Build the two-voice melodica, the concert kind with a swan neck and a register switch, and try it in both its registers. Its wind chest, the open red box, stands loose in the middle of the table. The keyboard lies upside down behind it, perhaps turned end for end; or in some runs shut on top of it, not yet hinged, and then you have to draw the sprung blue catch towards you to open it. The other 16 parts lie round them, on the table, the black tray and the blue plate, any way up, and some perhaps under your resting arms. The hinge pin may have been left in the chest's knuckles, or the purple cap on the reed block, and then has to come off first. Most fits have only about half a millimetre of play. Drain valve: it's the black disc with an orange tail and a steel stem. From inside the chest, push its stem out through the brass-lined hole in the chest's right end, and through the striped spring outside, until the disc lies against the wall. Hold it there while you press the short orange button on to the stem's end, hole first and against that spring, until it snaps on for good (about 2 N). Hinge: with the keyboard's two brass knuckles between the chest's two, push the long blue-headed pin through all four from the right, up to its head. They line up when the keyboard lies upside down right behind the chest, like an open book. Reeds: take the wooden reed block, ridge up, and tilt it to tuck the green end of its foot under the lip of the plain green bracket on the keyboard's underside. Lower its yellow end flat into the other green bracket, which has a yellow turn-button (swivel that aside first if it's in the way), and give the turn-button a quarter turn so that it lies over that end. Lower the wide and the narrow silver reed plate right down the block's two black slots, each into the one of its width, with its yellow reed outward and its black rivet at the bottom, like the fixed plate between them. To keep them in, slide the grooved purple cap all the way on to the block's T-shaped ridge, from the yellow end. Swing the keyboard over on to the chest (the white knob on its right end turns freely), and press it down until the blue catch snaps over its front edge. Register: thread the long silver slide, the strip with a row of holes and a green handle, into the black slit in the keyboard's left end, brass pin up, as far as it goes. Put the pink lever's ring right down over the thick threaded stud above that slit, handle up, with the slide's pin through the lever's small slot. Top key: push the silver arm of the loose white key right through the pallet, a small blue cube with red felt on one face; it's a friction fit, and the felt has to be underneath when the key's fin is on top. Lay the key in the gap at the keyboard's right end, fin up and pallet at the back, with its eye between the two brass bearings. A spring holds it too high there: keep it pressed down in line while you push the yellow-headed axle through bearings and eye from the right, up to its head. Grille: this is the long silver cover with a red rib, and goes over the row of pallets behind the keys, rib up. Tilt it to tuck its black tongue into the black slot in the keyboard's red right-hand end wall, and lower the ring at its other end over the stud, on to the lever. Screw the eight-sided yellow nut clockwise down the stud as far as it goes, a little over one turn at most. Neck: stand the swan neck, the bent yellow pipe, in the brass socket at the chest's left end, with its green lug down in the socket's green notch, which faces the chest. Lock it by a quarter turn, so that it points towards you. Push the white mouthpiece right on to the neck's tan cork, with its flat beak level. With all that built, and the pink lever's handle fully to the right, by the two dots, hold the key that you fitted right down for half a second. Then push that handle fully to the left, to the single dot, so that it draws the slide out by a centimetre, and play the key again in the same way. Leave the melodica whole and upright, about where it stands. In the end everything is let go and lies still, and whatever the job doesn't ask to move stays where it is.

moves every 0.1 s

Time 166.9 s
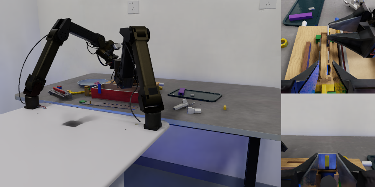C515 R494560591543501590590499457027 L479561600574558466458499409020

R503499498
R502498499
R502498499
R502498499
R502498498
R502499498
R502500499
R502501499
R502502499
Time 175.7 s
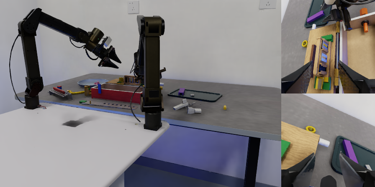C515 R521568581545540580588463469038 L471551585579561511473551418040

R534512497478498502500 L496487492513491492500
R533511497478498505500 L496487492512491491500
R533510496479498506500 L495486493511490490500
R533510496480498508500 L495486493510490488500
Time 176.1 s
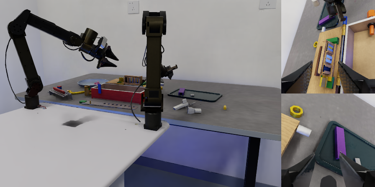C515 R535571581542562567590461480038 L469547580583550527486564424040

R533512495480499510500 L495485493509490487500
R531511495481500512500 L495484493508489487500
R531510495482500513500 L494483492507489486500
R530510494483500514500 L494483492506489486500
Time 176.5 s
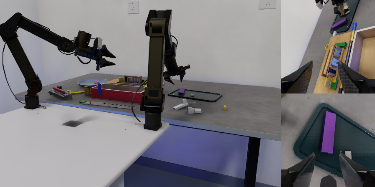C515 R550573581533580550594470486038 L467543575585534539503572430040

R529510494484501515500 L494484493505489485500
R516507495490500511500 L496487498503492489500
R513506495492501511500 L495488499502493490500
R514504497492501512500 L495489497502493490500
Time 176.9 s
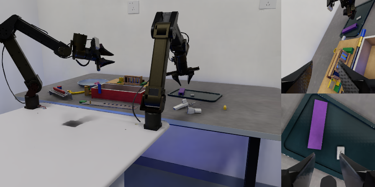C515 R558576580522590538598482487038 L466540572585522547517573434040

R517504496493502511500 L495490496502493490500
R509504495495501508500 L496491499501494493500
R505503497496500507500 L496491500500495493500
R506502499497500507500 L496492500500495493500
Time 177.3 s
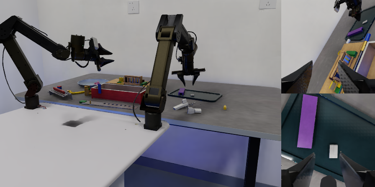C515 R564577579514594531598490486038 L465538570585515551526572436040

R507502498497501507500 L496493499500495494500
R506502497497502506500 L496493500500495494500
R505502498497501506500 L496494500500496495500
R504502499498501506500 L496494500500496495500
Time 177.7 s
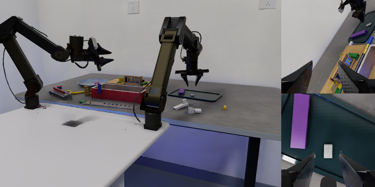C515 R567577579509596528599495484038 L464537569584511553531571437040

R504502498498501506500 L496494500500496495500
R504501498498501505500 L496495501500496495500
R501500499499500504500 L497496502500497496500
R498500499 L498497503500497497500
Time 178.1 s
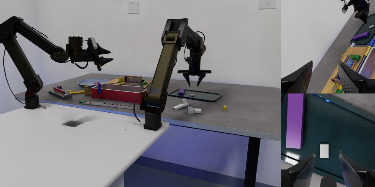C515 R569578579506596526598498483038 L464536568583508555534570438040

R497500499 L498497502500498498500
R498500500 L498497502
L498498502
L498498502
R498500499 L498498502
R498500499 L498498502
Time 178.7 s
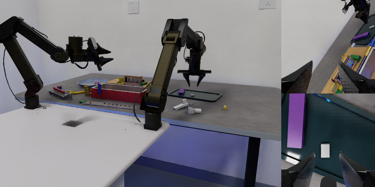C515 R569578579505596526599499483038 L464536568583508555535570438040

L498498502
L498498502
L498498502
L498498502
L498498501
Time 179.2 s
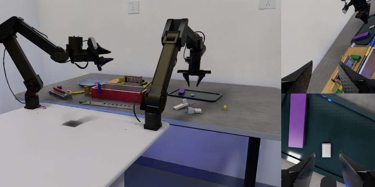C515 R568578579504597526599500483038 L464536568583508555535570438040

L498498501
L498498502
R500510502500500500492 L498498502
R500518503500500500492 L498498502
R501516504500500500495 L498498502
R501513504 L499499501
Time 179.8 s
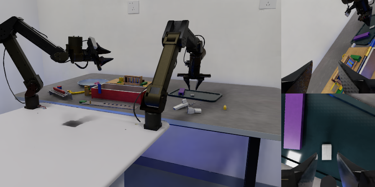C515 R568583579504597525599501483030 L464535568583508555535570438040

R501511504 L499499501
R500512504 L498498502
R500509504 L498498502
R500507504 L498499502
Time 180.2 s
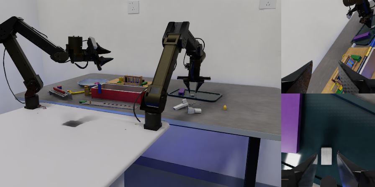C515 R568587579504597525599501484030 L464535568583508555535570438040

R500507503 L499499502
R500507503 L499499501
R500507503 L499498501
R500507503 L498498502
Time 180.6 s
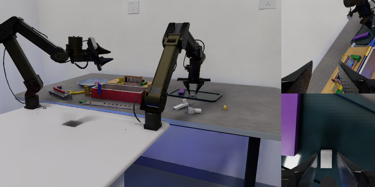C515 R569589580504597525599500484030 L464536568583508555535570438040

R500506503 L498498502
R500504503 L499498502
R500502503 L499499502
R499502502 L499498501
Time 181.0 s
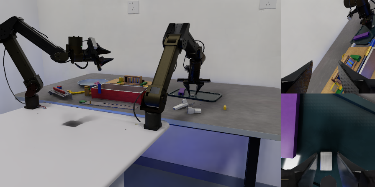C515 R569590580504597526599500484030 L464536568583508555535570438040

R499502501 L499498501
R499502501 L498498502
R499503501 L498498502
R499502501 L499498501
R499502501 L499498501
R499502501 L498498502
R499502501 L498498502
R499502500 L499499502
R500502500 L499499502
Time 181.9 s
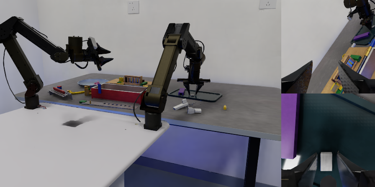C515 R569590581504596526599500483030 L464536568583508555535570438040

R500502500 L499498502
R499502500 L498498501
R499502500499500500470 L499498501
R500502500499500500470 L499498502
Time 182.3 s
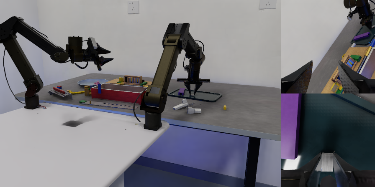C515 R568590581504596526599501484017 L464536568583508555535570438040

R501502499499500500483 L498499502
R501502499499500499484 L498498501
R501502499499500499484 L499498501
R501502499 L499498502
R501502499 L499499502
R501502499 L499498502
R501502499 L498498502
R501502499 L498498501
R501502499 L499498501
R500502499 L499498502
R501502499 L499498502
R501502499 L499498502
R500502499 L499498502
R500502499 L499498501
R501502499 L499498501
R501502499 L498498502
R500493499 L498498502
R500485499 L499498502
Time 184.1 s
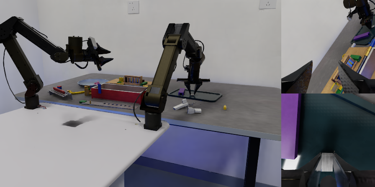C515 R568589581504597525599500484017 L464536568583508555535570438040

R499478499 L499498502
R498475499501500501490 L499498501
R488474499502502504490 L499498501
R478475499503503507490 L498498502
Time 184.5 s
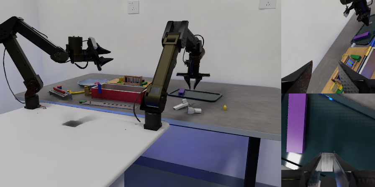C515 R566581580503597525598502483017 L464536568583508555535570438040

R468477500505505511490 L498498502
R463479500505506513490 L499498501
R463480500505506513490 L499499501
R463480501505506513490 L499499502
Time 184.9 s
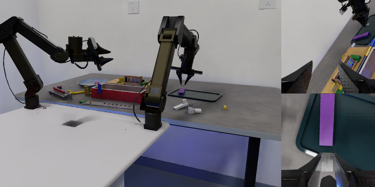C515 R553575580491595530596517477017 L464536568583508555535570438040

R463480501504506513490 L498498502
R463480501504506514490 L498498502
R462480500503506514490 L499498502
R463479500502506515490 L499498502
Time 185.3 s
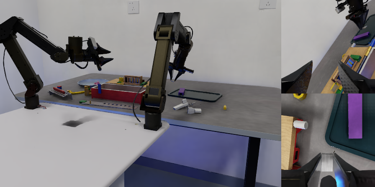C515 R540569580478591534590532471017 L464536568583508555535570438040

R463479500501506514490 L499498502
R463479499500505515490 L499498501
R463479499500505515490 L499498501
R464479499500505515490 L498498502
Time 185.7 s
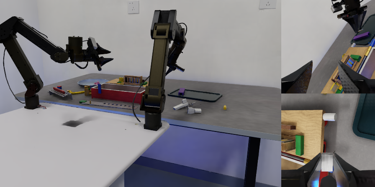C515 R526562580465587536581547466017 L464536568583508555535570438040

R463479499499504514490 L498498502
R463479498498504515490 L499498501
R464479498497504514490 L499499501
R465479498497504514490 L499499502
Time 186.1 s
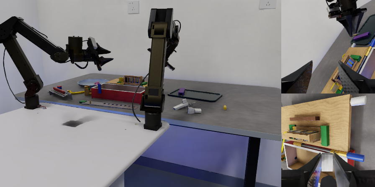C515 R513556580452581535571559460017 L464536568583508555535570438040

R464478498496503515490 L499498502
R466479498496503514490 L499498501
R465479498495503514490 L498498501
R464478498495503514490 L498498502
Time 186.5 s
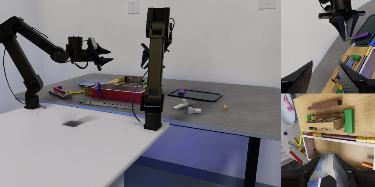C515 R500550580441574532559567454017 L464536568583508555535570438040

R466478498495502514490 L498498502
R466478498494502513490 L499498502
R467479497493502513490 L499498502
R469482497493501512490 L499498502
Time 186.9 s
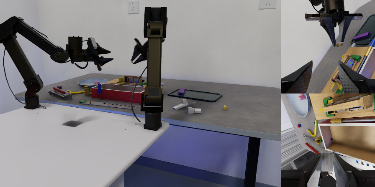C515 R487544580431567527547571448017 L464536568583508555535570438040

R481488498495501509490 L499498501
R485490498496501507490 L499498501
R485489499496501506490 L499498502
R484488499496500506490 L499498502
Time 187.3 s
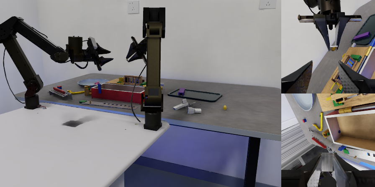C515 R481541579426563524541571443017 L464536568583508556535570438040

R487490499497500506490 L499498501
R490492498497500505490
R491492499498500504490 L499498501
R491492499498500504490 L499498501
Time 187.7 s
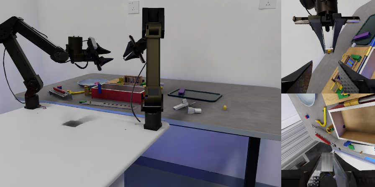C515 R477539579423560522538571440017 L464536568583508556535570438040

R492493498498500504490 L499498501
R492493498499500504490
R493493499499500503490
R496493500
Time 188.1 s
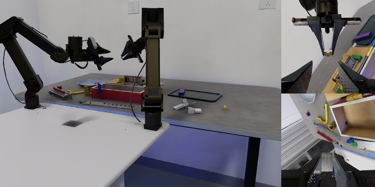C515 R475538579422558521536570439017 L463535569582507556536570438040

R498494500
R500496499
R499497499
R499496499
R499496499
R500496499
R500496499
R499496499
R499496499
R500496499
R499496499
R499496499
R500496499 L509502506500500499492
R500496499 L516504510500501498492
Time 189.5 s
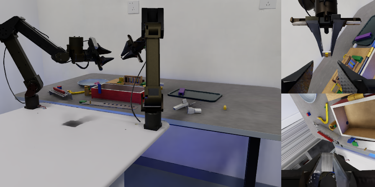C515 R475538579421558521536570438017 L465536570582507556536570438035

R499496499 L513502507
R499496499 L512498505
R500496499 L513497506
R500496499 L510499505
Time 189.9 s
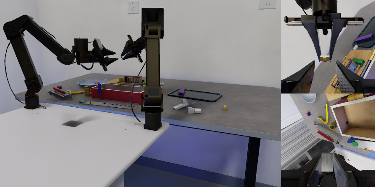C515 R475538579421558521536570438017 L470537572583506556537569438033

R499496499 L508499504
R499496499 L508500504500501499500
R500496499 L508500504
R500496499 L508499503
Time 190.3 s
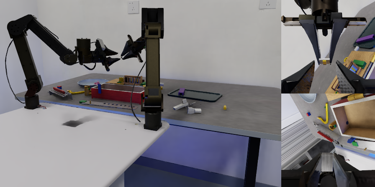C515 R475538579421558521536570438017 L472537574583506556537569438033

R499496499 L508499503
R499496499 L507499503
R499496499 L505500502
R500496499 L503500501
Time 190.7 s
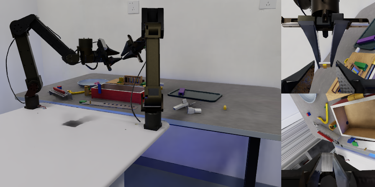C515 R475538579421558521536570438017 L474537575583505556537569438033

R500496499 L502500500
R500497499 L502499499
R500497499 L502499499
R500497499
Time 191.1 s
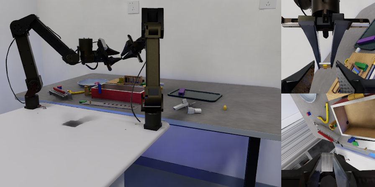C515 R475538579421558521535570438017 L474537575583505556537569438033

R500496499
R500497499
R500497499
R500497499
R500497500
R500497500
R500497500
R500497500
R500497499 L501501503499500501500
R500498499 L502502506499499502500
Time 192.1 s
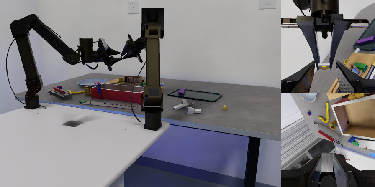C515 R475538579421558521535571438017 L475537576583506555537569437033

L501502504
L500502502
R500498500 L499500501
R500498500
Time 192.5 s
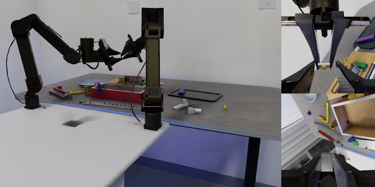C515 R475538579421558521535571438017 L475537576583508555536569437033

hold
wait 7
L500499501
L499499501
L499499501500500500468
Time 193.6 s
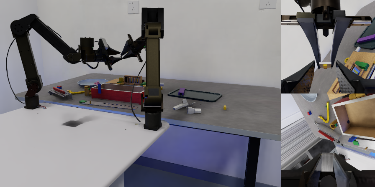C515 R475537579421557521535571439017 L475537577583507556537569437025

L500500500500500500468
L500501500500500500483
L500501500500500500484
L500501500500500500484
L500501499500500500484
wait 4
R500500500500499500515
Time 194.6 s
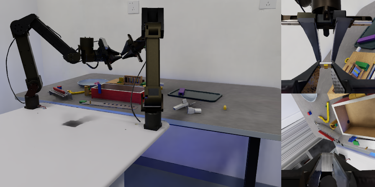C515 R475537579421557521535571439018 L475536577583507556537569437017

R500500500500499500515
R500501500500500500512
R500503500
R500502501
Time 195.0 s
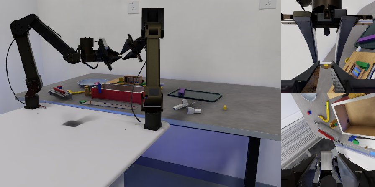C515 R475537579421557520535570438031 L475537577582507556537569437017

hold
hold
hold
hold
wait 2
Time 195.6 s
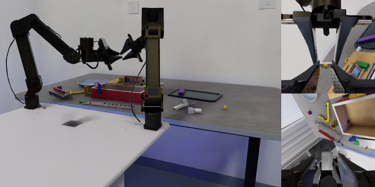C515 R475537579421557521535571439031 L475537577582507556537569437017

hold
R509495498 L495501498497500501490
R518489495 L490502496494499501490
R525490493501500498500 L493505501489496501490
R526495493502499497500 L499509507485494501490
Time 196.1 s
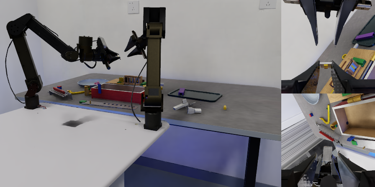C515 R482533578422558523535572440031 L472538577580513558538563432017

R527507495507499493500 L503511511483493501490
R529517497511499488500 L504510511483493500490
R531521501514499485519 L503510512483492500490
R532520503516499484518 L503510512484492500490
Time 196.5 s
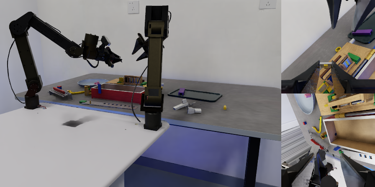C515 R493539577430565531546573449044 L474542581575527560544548424017

R532520504515499484510 L503510512484491500490
R533519504514500484500 L503510511484490500490
R533519504514500483500 L502509512485489500490
R533520504514499482500 L502510512485489500490
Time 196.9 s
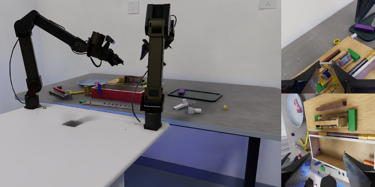C515 R505547577444571542560570461049 L475546585567539563554532422017

R533520504513499482500 L502510512485489500490
R533519504512500482500 L502510512486488500490
R534518504512500481500 L502510512486487500490
R535518504511500480500 L502510512487487500490
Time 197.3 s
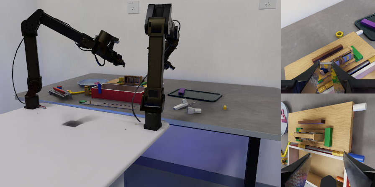C515 R517555577460576552575559470049 L477550589558551564565518426017

R535519504510500480500 L501510512487486500490
R535519504510500480500 L501510512488486500490
R535518505509501480500 L501510512489485500490
R536517505509501479500 L501510512489485500490
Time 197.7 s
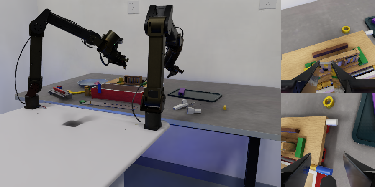C515 R529563577479577560587542475049 L478553593547561564577507437017

R537517505508501479500 L501510512490485500490
R536517504507501479500 L500510513490484500490
R534516504506501480500 L500511511492485500490
R530514504504502483500 L499511509494488501490
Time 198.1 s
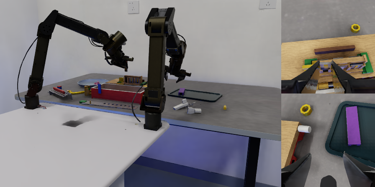C515 R541571577499576565595522476049 L479557597535569564587500451017

R525511504504502486500 L499510507496491501490
R515505503503501491500 L499505505498494501490
R512504502502501493500 L499504503499497500490
R512505502501501493500 L499505503
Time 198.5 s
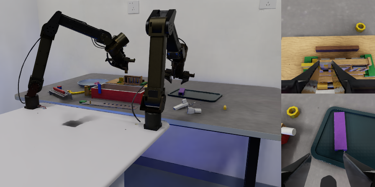C515 R546573578508573568596511476049 L479560598531571563590498457017

R512507501501501493500 L499506502
R511505501501501494500 L500506502
R510503501501501495500 L500505501
R509504501501501495500 L500505501
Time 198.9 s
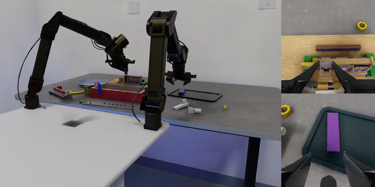C515 R549575578514572568597505475049 L479562598531571563591498458017

R508505501500501495500 L500504501
R509504501500501496500 L501504501
R507502501501501497500 L500504501
R504501500 L500503501
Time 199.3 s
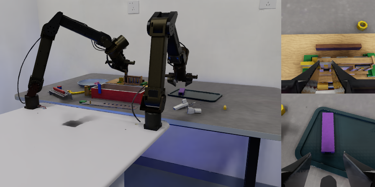C515 R552577578517571568597501474049 L479563598531571563591498458017

R502501500
hold
hold
hold
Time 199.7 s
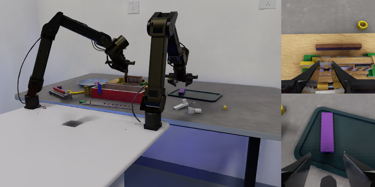C515 R552577578518571568597501474049 L479563598531571563591498458017

hold
hold
hold
L500501501501499501490
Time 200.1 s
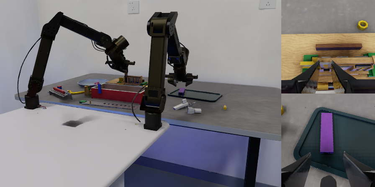C515 R552577578518571568597501474049 L479563599531571563591499458017

L501503501
L500504501
L500503501501499501490
L500503501
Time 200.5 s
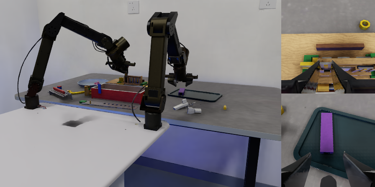C515 R552577578518571568597501474049 L479565599529571564591500459017

L500503501
L500503500
L500504500
L500505500
